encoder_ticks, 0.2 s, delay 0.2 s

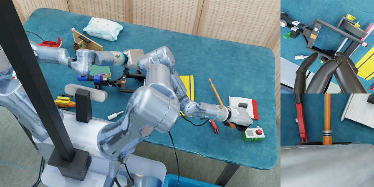R joints 91 -110 -63 -87 59 38 -331, 321 -491 48, 23 13 -96, 48 -88 0, 15, tips -5 100 108, -24 112 138, -25 80 84, -39 82 69, -57 80 62. L joints -58 -110 -54 -94 -7 49 155, 415 -42 130, -13 0 -99, 58 -81 -8, 38, tips 28 91 118, 56 122 142, 46 80 85, 53 84 62, 67 80 48. Camera -353 -277 1058, 57 15 -80, 27 -96 1
3079,794,1330,1058,2717,2477,-1720,15,-5,100,108,-24,112,138,-25,80,84,-39,82,69,-57,80,62,1390,797,1438,981,1970,2609,3807,38,28,91,118,56,122,142,46,80,85,53,84,62,67,80,48

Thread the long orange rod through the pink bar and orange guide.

3040,803,1288,1018,2417,2630,-1578,0,-5,100,108,-24,112,138,-25,80,84,-39,82,69,-57,80,62,1536,761,1435,845,2118,2757,3680,46,28,91,118,56,121,141,46,80,85,53,84,62,67,80,48
